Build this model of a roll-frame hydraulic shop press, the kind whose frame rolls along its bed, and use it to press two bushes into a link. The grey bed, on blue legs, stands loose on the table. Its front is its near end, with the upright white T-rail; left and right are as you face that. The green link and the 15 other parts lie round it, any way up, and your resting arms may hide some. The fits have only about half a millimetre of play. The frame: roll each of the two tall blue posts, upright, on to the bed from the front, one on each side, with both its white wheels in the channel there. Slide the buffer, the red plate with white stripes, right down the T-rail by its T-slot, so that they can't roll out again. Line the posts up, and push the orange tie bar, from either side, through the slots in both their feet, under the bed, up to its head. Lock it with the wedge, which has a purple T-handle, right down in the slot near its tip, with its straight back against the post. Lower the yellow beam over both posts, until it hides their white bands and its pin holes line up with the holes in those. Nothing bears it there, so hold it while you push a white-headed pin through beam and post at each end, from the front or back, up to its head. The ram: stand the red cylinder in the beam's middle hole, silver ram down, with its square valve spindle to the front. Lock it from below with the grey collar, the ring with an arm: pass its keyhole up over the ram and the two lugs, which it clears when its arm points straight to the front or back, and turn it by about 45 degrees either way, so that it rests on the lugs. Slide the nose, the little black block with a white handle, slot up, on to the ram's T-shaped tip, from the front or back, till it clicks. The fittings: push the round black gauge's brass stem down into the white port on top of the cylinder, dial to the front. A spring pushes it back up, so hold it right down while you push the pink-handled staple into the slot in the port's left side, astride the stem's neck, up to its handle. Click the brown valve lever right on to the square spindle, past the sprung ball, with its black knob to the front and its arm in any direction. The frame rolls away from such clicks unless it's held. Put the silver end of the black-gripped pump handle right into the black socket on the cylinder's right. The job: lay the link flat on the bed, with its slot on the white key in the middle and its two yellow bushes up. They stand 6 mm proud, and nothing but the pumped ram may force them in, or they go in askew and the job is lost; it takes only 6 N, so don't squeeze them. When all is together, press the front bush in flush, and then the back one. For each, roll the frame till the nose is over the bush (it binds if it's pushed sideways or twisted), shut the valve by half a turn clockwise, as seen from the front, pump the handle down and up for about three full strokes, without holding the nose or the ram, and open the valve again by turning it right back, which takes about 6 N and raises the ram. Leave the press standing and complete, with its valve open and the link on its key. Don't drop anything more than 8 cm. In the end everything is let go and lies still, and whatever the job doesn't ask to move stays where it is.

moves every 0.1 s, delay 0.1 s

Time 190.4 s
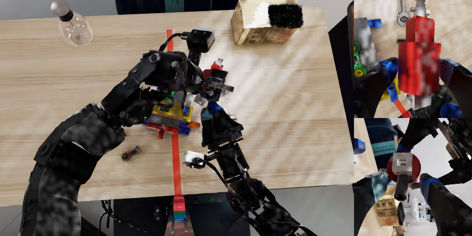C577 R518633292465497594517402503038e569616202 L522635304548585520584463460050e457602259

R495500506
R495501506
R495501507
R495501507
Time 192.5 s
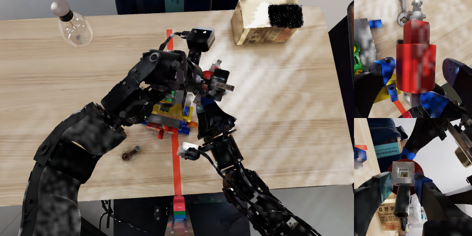C577 R516635297465500594517402506024e566619206 L522635305548585521584463461060e457601259

R502496501
R501497500
R500498500 L492488496
L485475494
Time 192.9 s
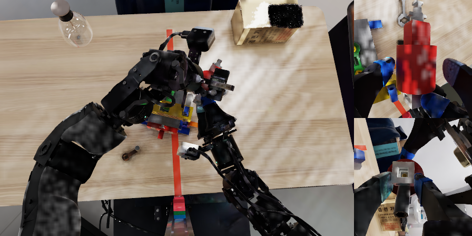C577 R516634297465499594517402505024e566619206 L521634304548585520584462460060e456601259

L483471497
L475481494503499501500
L468491488504498501500
L463496485504498502500
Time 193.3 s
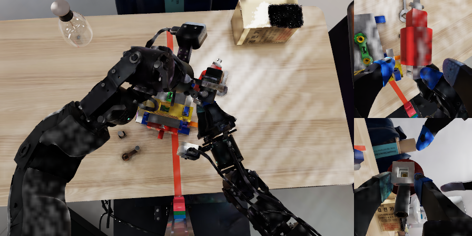C577 R516634297465498594518402505024e566619206 L515625301548585522584463459060e450599259

L475501490
R497494500495498502490 L475502489502498501500
R495488500490497503490 L471501485502498501500
R494482500490497504490 L463502482503498502500
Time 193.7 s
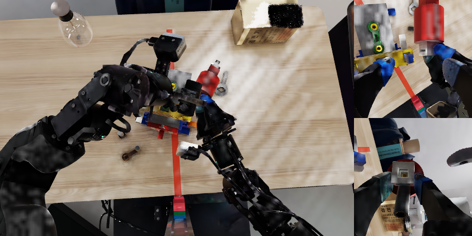C577 R514633296462506592519403514024e567618206 L504624294546585527585467459060e439600253

R498486501495499503490 L474502489502498502500
R498487501494499503490 L473503488502498502500
R497489501490498503490 L470501485502498501500
R495483501490498504490 L463502482503498502500
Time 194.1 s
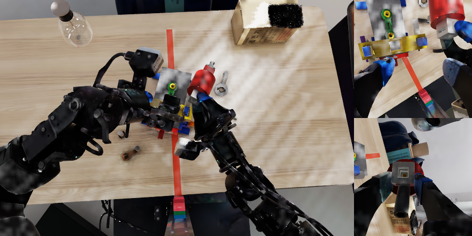C577 R512629296460515590522406525024e568618207 L495624289544584530586469459060e430600246

R497486502495499503490 L473503488502498502500
R497487502495499503490 L473503487502498502500
R496490502490498503490 L470502484503499501500
R494485502490497504490 L463503481503498503500
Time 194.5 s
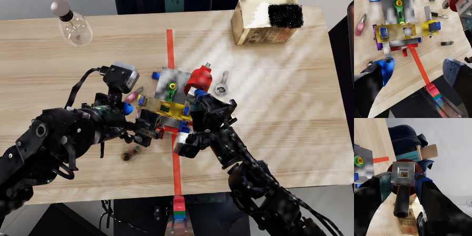C577 R511626295457525587524411538024e568618209 L485624284544583534587471459060e422598236

R496486503495499504490 L472504486501498503500e486496471
R495486502492498505490 L486504493e497505485
R492487501485497506490 L497504496
R491481503484497507490 L501503497
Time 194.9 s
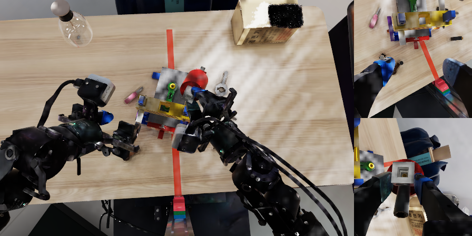C577 R508623295453537580526420553024e566620214 L476624280541583537588475461060e417596226

R489479504485496508490e491503536
R489482504485496508490e498497539
R491486504485496505490
R491491504484495505490 Le504507500
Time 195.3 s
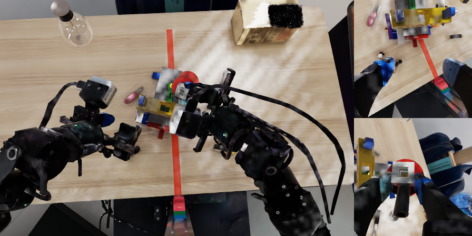C577 R504617294444553564530441575024e561621227 L477625279541584536588474460060e417597226

R490491504484495506490e506487534 Le504507500
R491494504484496506490e513483532 L502500499
R493498504484496504490
R491500503483496505490
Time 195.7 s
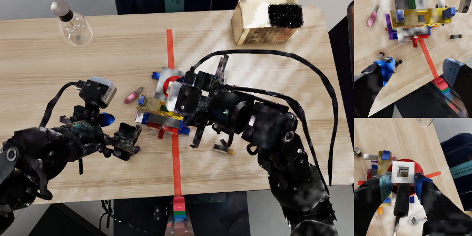C577 R500615294437561548530462588024e562617238 L477625279541584537588474460060e418598226

R490501503483496506490e508483522
R489503502482496507490e510482520
R492505502482496506490
R495507503488497504490
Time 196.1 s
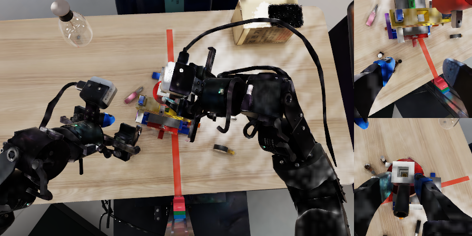C577 R495616293429566527525488596024e563612245 L477625279541584536588474460060e418599226

R497507503493498502490
R496507500495498502490e511490504
R496504499497498502490e514488504
R501505501
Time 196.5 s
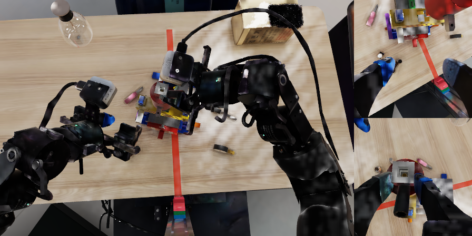C577 R494619293427566518524499597024e564610248 L477625279541584536588474460060e418599226

R501505501
R500506501
R499505499
R499503499e505497500
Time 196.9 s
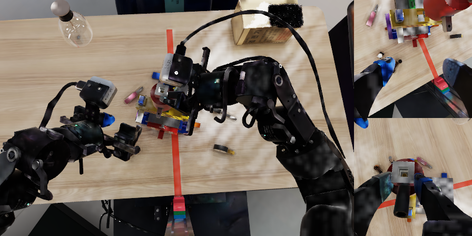C577 R494621293428567519524498597024e566608248 L477625279541584536588474460060e418599226

Re505496500
hold
hold
hold
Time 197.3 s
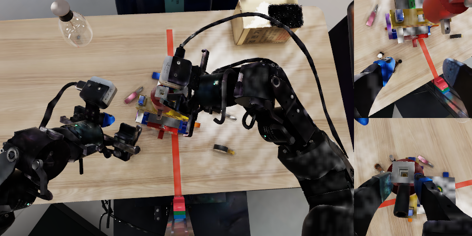C577 R494622293428567518523499597024e567608248 L477625279541584536588474460060e418599226

hold
hold
hold
hold
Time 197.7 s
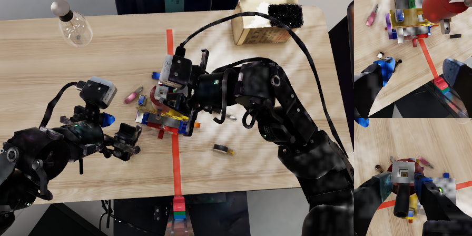C577 R494621293427566518523500597024e567607248 L477625279541584536588474460060e418599226

hold
R502499502501501501490
R504499503501502501490
R504504502
R501508500
R499508499e505497499
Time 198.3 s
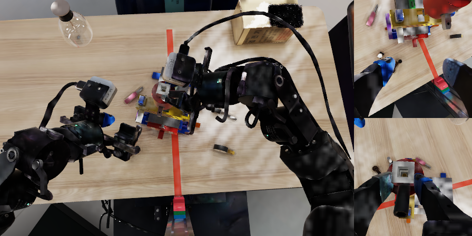C577 R495621294427565520525498597024e568607248 L477625279541584536588474460060e418599226

R499508498e506495500
R501509499
R501509500
R500508499
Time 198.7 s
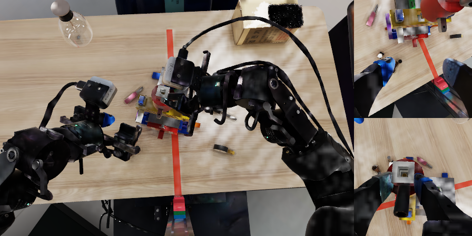C577 R494623294426565520525498597024e569607247 L477625279541584536588474460060e418599226

R499509498
R499509498e504496501
R500508498e505495501
R501509499
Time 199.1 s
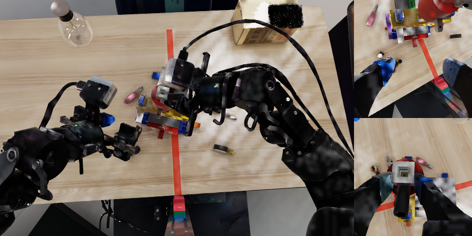C577 R494626294426564520525499597024e570607247 L477625279541584536588474460060e418599226

R500508500
R500509499
R500510498
R500511498e504496501
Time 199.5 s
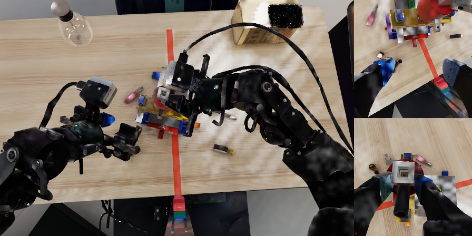C577 R494628294427565521525498597024e570606247 L477625279541584536588474460060e418599226

R500511498e504495501
R501511498
R501509499
R500509499
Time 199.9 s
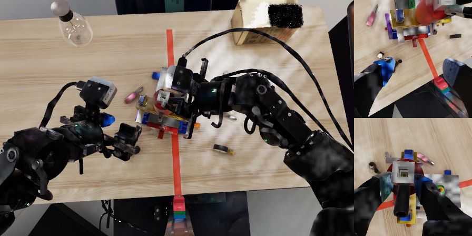C577 R494631294426565520525499597024e571605246 L477625279541584536588474460060e418599226

R501511499
R501512498e503496501
R500510498e504495502
R502509499
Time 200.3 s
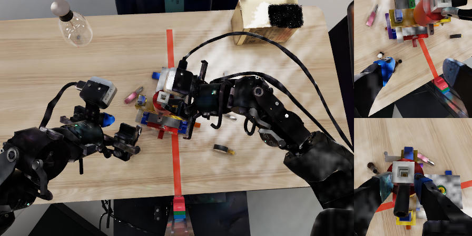C577 R494633294426564520525499597024e572605246 L477625279541584536588474460060e418599226

R502511499
R502510499
R500500500500500500490
hold
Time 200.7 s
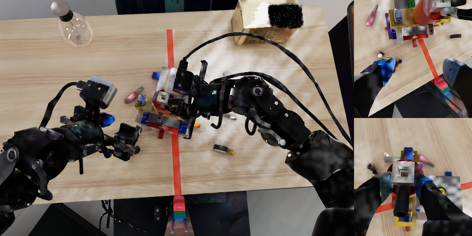C577 R494634294425563520524499597024e572604247 L477625279541584536588474460060e418599226

hold
R500503499
R500507499
R500509499499500497490
R499510499499500497490
R499510499
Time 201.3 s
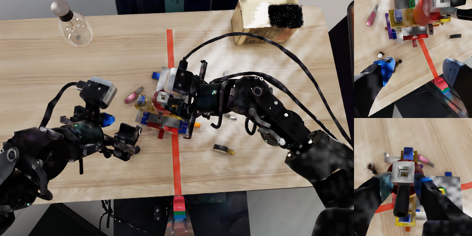C577 R494635294425564520524498597024e572604247 L477625279541584536588474460060e418599226

R498508498e501496503
R499506499e502496503
R501506498
R501506498
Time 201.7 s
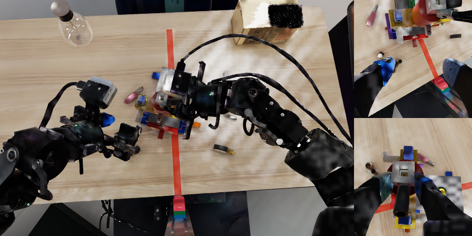C577 R493635294425563520524498597024e572604247 L477625279541584536588474460060e418599226

R501506498
R501506498
R501506498
R501506498
R501506498
R501505498
R500504499
R500504499499500499515
R500504498499500499515
R500504498499500499513
R500503498
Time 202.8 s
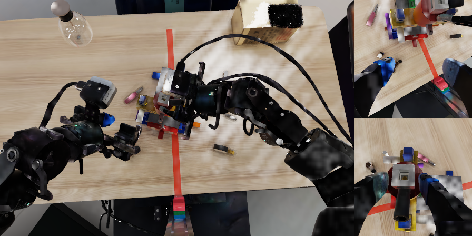C577 R493636294425564520524498597037e572603248 L477625279541584536588474460060e418599226

R500503498
R500502499
R500502499
R511492496
R522483493
R521486495
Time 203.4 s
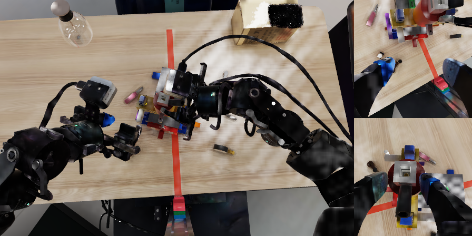C577 R495635293426564519524500597038e574602247 L477625279541584536588474460060e418599226

R524487498501503499517
R530487496500505498517e523480485
R534488497501506497509e524478483
R535496503501508496500
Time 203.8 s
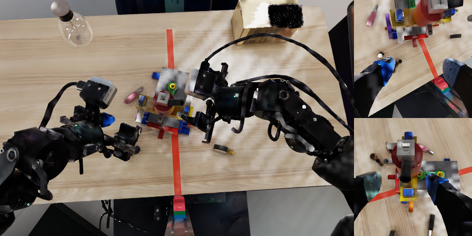C577 R505630292428566522529500596054e581597242 L477625279541584536588474460060e418599226

R535502507500510497500
R537506510499511497500
R534512513499511497500
R531517517499512496500
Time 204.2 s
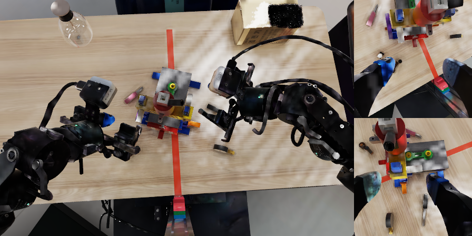C577 R518632294434569529539498592054e587592237 L477625279541584536588474460060e418599226

R529520518498512496500
R526523518499511497500
R523526518499511497500
R520527517498511497500
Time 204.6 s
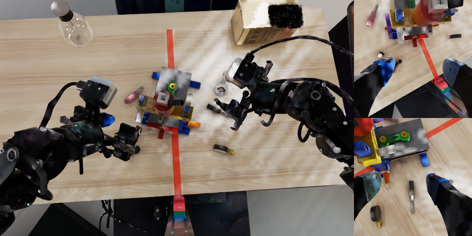C577 R528639302443572539553496585054e587593237 L477625279541584536588474460060e418599226

R516529515498511497500
R515532514498511497500
R513533512498511497500
R512535510498512496500
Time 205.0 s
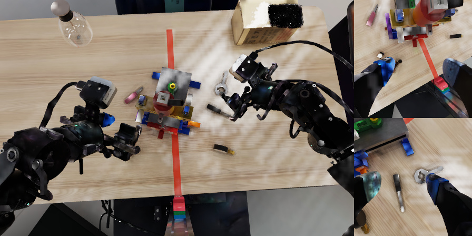C577 R535651309453576546565495575054e584597238 L477625279541584536588474460060e418599226

R509535507498511497500
R507533504498510497500
R505523503499507498500
R502518500499506499500
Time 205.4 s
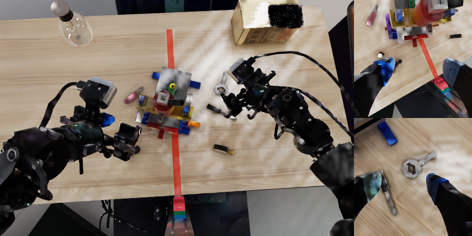C577 R538663312464579550576493565054e579602240 L477625279541584536588474460060e418599226

R502517499499506499500
R501518497499505499500
R501515497499504499500
R501511498499504499500
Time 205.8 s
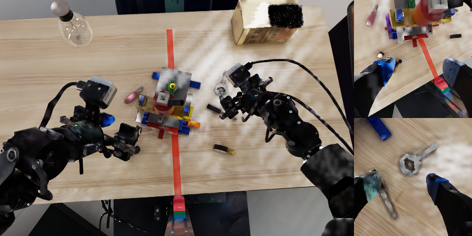C577 R539670312470580552580492559054e577605240 L477625279541584536588474460060e418599226

R501509499500503499500
R501508499500502499500
R501509499500503499500
R501508499500503499500
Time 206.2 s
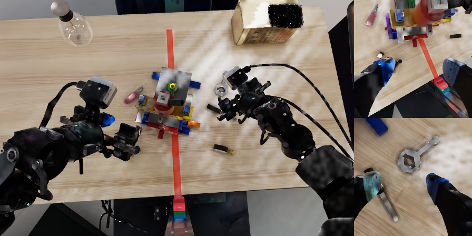C577 R540674312474580553583490555054e575607240 L477625279541584536588474460060e418599226

R500507499
R501504500
hold
hold
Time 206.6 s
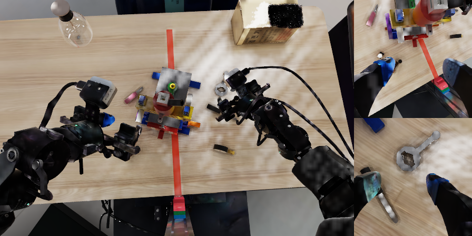C577 R540675311475581553583490554054e574608240 L477625279541584536588474460060e418599226

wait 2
R497507507500501501500
R496512512500501502500
R494511512
R496508512
